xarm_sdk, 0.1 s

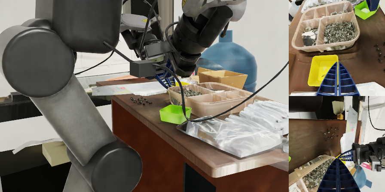R 215 -24 95, 11 73 -67, 10 66 74, 0. L 301 69 21, -1 -77 -64, -99 11 -12, 2. Camera -297 -723 267, 51 82 -26, 85 -53 0
right.set_servo_cartesian([214.6, -24.3, 94.5, 132.2, 0.0, 171.3])
right.set_gripper_position(0)
left.set_servo_cartesian([301.0, 69.4, 21.1, -169.0, -49.6, -105.0])
left.set_gripper_position(18)

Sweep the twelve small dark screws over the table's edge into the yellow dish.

right.set_servo_cartesian([214.5, -24.2, 94.6, 132.1, 0.0, 171.3])
left.set_servo_cartesian([300.5, 69.9, 33.7, -169.2, -49.6, -104.8])
left.set_gripper_position(0)
